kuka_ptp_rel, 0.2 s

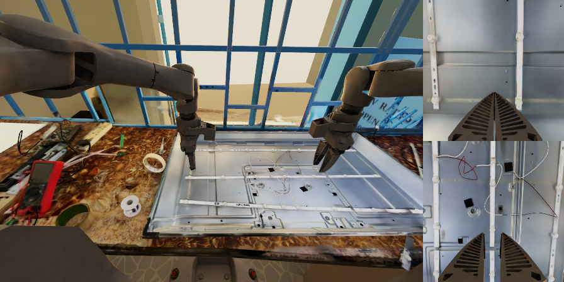R joints 16 -70 -114 -93 8 -19 75, 269 -407 71, 0 0 -100, 100 3 0, 34. L joints -12 24 114 -82 -37 51 -55, 308 100 25, 0 -1 -100, -100 -1 0, 0. Base. Camera -219 26 545, 81 -1 -59, 0 -100 1

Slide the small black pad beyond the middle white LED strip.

L: PTP_REL {A1 -0.34, A2 1.36, A3 0.36, A4 -1.04, A5 0.17, A6 -0.45, A7 0.08}
